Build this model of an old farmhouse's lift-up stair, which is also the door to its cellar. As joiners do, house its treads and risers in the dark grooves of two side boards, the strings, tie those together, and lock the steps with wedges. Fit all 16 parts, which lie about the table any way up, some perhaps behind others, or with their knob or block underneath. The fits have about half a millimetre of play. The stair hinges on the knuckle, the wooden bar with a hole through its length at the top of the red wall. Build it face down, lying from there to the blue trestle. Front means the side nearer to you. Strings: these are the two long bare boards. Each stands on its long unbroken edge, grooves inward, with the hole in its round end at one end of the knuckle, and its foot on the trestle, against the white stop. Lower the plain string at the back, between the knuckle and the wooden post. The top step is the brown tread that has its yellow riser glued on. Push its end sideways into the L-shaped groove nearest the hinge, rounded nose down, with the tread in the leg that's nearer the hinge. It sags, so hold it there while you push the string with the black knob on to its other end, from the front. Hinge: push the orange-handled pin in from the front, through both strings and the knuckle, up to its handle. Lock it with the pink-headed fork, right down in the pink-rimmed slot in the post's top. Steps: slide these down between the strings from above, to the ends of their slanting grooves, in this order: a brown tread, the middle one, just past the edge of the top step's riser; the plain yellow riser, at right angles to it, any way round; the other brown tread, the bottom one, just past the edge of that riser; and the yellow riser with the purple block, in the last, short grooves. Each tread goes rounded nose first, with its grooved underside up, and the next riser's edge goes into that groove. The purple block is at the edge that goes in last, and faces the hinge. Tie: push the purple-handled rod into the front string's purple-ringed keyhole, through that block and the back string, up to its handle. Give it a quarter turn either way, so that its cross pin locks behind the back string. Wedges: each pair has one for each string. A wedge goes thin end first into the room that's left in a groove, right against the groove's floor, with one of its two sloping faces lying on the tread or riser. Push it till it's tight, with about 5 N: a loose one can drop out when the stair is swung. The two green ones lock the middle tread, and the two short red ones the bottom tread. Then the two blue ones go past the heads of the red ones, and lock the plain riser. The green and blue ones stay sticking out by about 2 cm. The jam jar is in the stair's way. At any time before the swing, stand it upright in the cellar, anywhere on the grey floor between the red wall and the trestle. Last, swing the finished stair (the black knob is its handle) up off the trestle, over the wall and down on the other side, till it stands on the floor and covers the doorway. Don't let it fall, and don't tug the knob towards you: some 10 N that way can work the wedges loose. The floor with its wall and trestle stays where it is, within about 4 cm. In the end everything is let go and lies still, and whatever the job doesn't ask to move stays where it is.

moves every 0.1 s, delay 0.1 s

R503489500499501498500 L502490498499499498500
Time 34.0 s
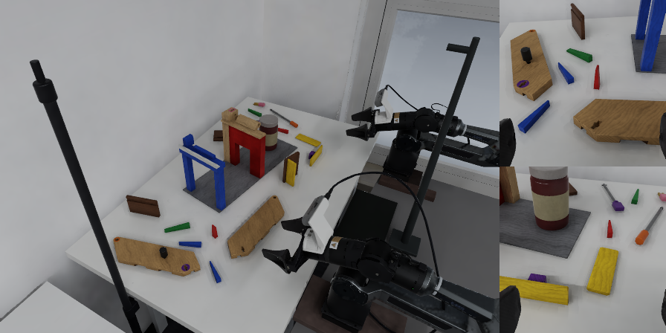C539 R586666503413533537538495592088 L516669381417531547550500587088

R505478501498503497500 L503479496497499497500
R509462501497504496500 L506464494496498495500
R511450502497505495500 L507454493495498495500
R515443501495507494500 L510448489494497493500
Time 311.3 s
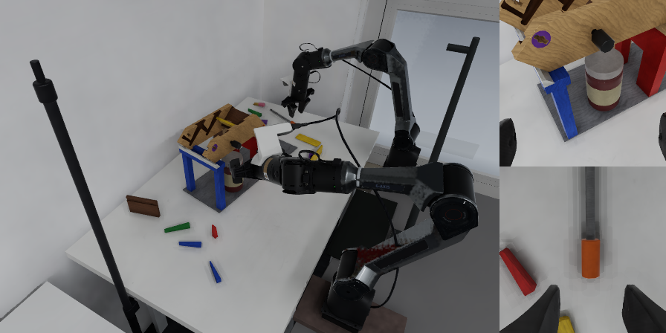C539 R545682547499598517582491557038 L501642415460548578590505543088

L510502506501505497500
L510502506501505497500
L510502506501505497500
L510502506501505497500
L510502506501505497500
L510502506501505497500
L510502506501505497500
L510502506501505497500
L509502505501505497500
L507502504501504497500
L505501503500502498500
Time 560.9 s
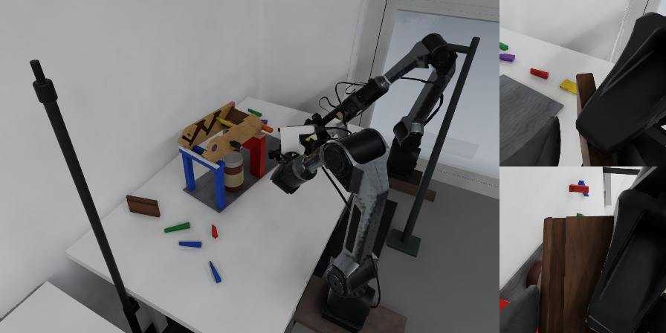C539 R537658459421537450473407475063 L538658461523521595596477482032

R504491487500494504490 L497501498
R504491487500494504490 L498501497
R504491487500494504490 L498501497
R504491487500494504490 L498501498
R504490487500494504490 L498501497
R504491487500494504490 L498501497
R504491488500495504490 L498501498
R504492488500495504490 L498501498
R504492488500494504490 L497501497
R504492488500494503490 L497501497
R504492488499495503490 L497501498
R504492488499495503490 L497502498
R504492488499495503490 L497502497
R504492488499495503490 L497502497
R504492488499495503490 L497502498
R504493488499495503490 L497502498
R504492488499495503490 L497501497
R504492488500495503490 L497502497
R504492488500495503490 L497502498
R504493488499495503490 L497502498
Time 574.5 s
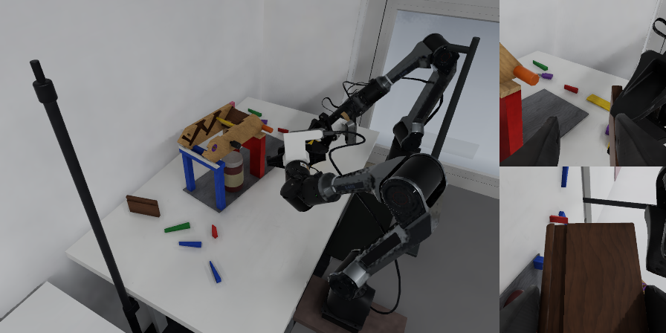C539 R541654451427530439481405476063 L533646439505516599598482498033

R492506512505505499490 L518523498492505497500
R492506512505505499490 L516521507494505498500
R492507513505506499490 L516520512495506498500
R491507513505506499490 L515519513495506498500
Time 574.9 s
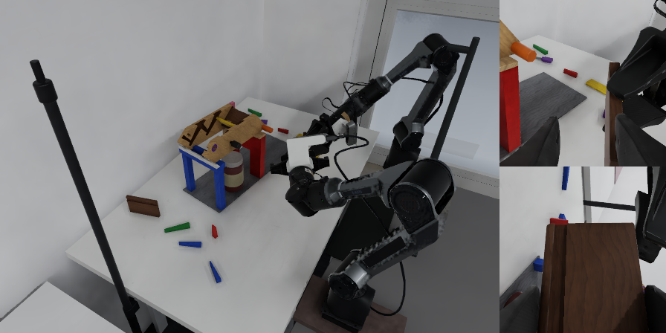C539 R541654451427530439481405476063 L534649438505520598598480499033

R491506513505506499490 L515517512495506498500
R491505514504506499490 L514514512496506499500
R490504514504506499490 L514514512496506500500
R490504513504506499490 L514514513497506501500
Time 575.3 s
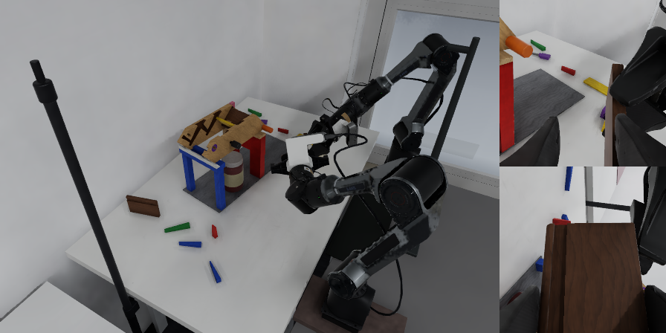C539 R541655451427531439481405474063 L535651441505520598597477500033

R490503513503506499490 L515515511496506501500
R490502513503506499490 L515514508496506501500
R490502512503506499490 L515514505496506501500
R490501512503505500490 L515514504496507502500
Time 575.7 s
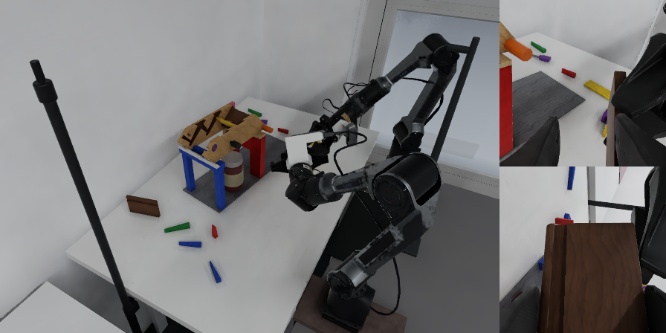C539 R541655451427532439480405474063 L535651443504520598597477500033

R490501512503505500490 L515514504496507502500
R490501512503505500490 L515514503496507501500
R490501512503505500490 L515514503496507501500
R490501512503505500490 L515514503496507501500
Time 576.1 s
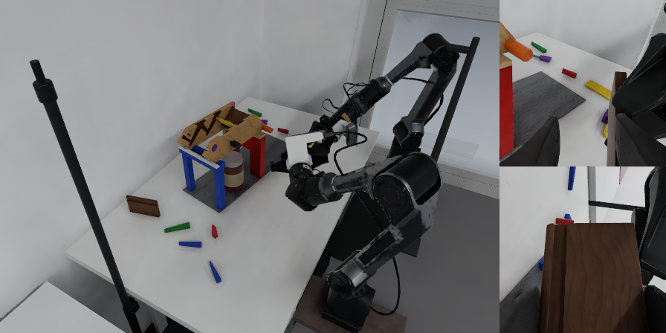C539 R541656451427532439480406474063 L535651443504520598597477500033

R490501512503505500490 L515514503496507501500
R490501511503505500490 L515513503496507501500
R491500510502505500490 L515513503496507501500
R492499508501504500490 L515511502497506501500
R493499506501503500490 L515510502497506502500
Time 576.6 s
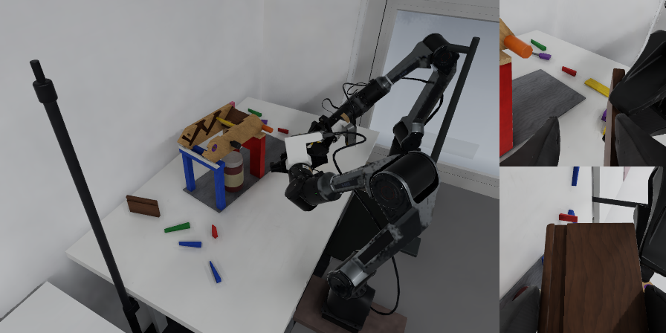C539 R541656452427534441479406472063 L535652443505521598597477500033

R493498506500503500490 L514510502497506502500
R494498506500503500490 L513510502497506501500
R494498505 L513510501497505501500
R494499505 L513510501497505501500
R495499505 L513510501497505501500
R495498505 L513510501497505501500
R495498505 L513510501497505501500
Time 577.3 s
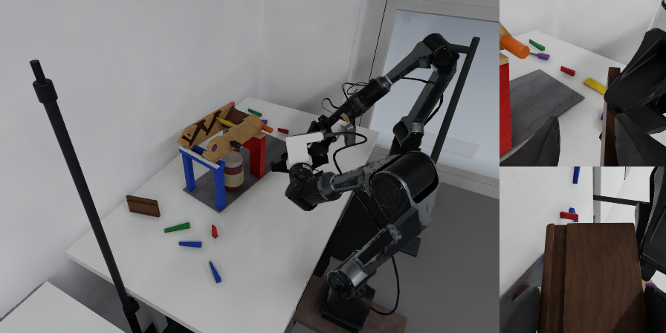C539 R540656452426534442479406472063 L536652443506521598598478499033

R495498504 L510509500497505500500
R495498504 L508509500497504500500
R496500504 L507506500498503500500
R497501504 L506504500
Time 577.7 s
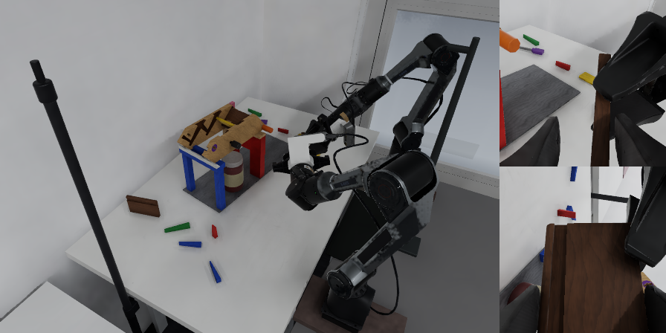C539 R540655452426533442480406472063 L537654443508523597598479497033

R497502504 L506503500
R498502504 L506503500
R498502504 L507503500
R498502504 L507502500
R498502504 L507503500
R498502503 L506503500
R498502503 L507502500
R498502503 L507502500
R498502503 L507503500
R498502503 L506502500
R498502503 L507502500
R498502503 L506502500
R499502503 L506502500
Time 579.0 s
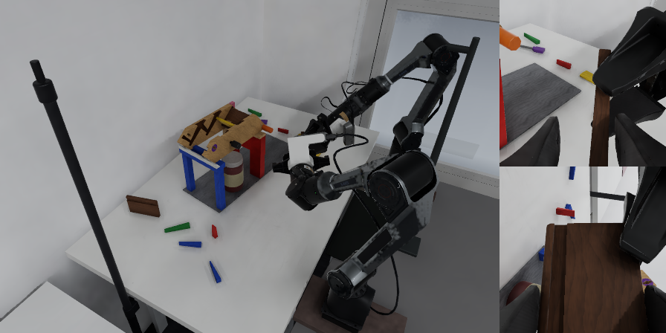C539 R539655453425533442480406473063 L537654443508523597598479497033

R499503502 L506502500
R499503502 L506502500
R499503502 L506502500
R500503502 L506502500
R500503502 L506502500
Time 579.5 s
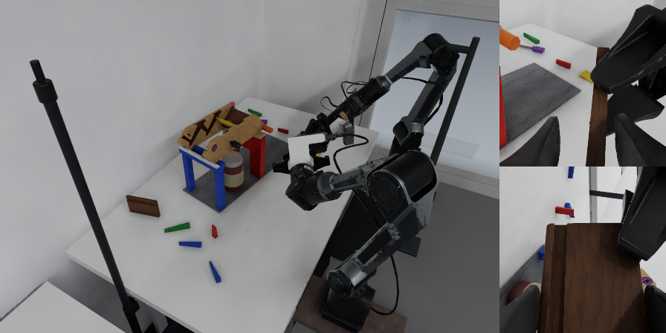C539 R539655453425533443480406473063 L537654443508524597598479497033

R500503502 L504501500
R500503501 L503501500
R500503501 L503501500
R500503501 L503501500
R500503501 L503500500
R500503501 L503500500
R500503501 L503501500
R500503501 L503500500
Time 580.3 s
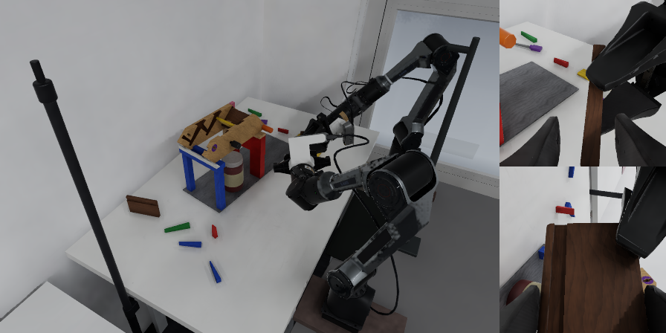C539 R539655453425533443479406473063 L538654443509524597598479496033

R500502500 L503500500
L502500500
L502500500
L503502507501503500500
L504503514501505501500
L505501518502507502500
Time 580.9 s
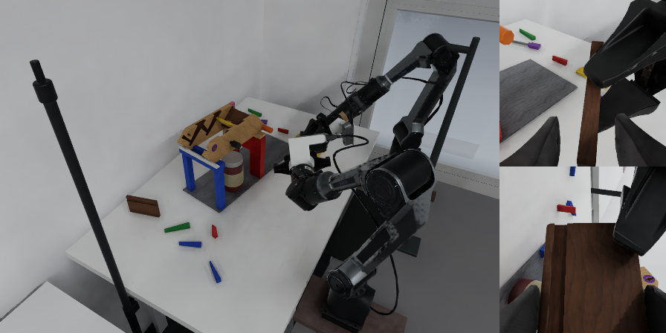C539 R539655453425533443479406473063 L538656444510525596597478495033

L503496519503506503500
L503494517504505503500
L502493512504504502500
L502493510504502501500
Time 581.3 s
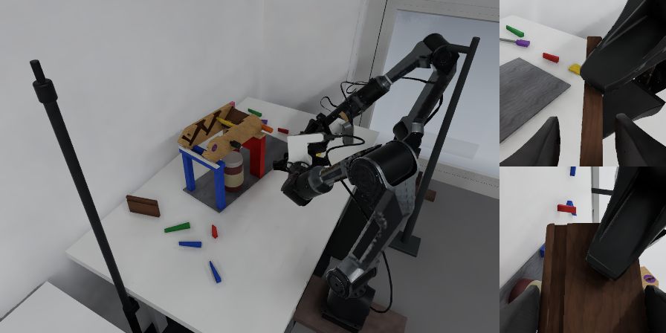C539 R539655454425533443479406473063 L539658449515526595597480490033

L502492510504502501500
L503492509503501501500
L502491510503501501500
L502492510503501501500
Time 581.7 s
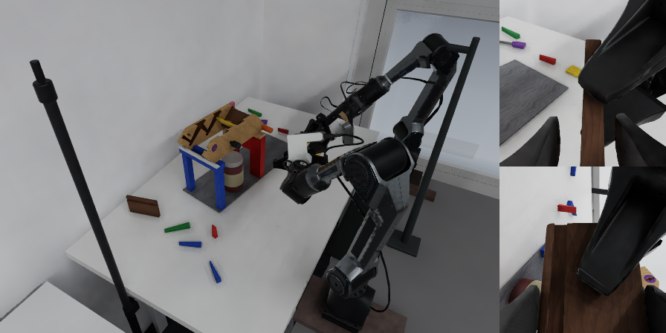C539 R539655454425534443479406473063 L540658451517525595597479488033

L500494510503500502500
L499494507502500502500
L499493505502500502500
L499493503
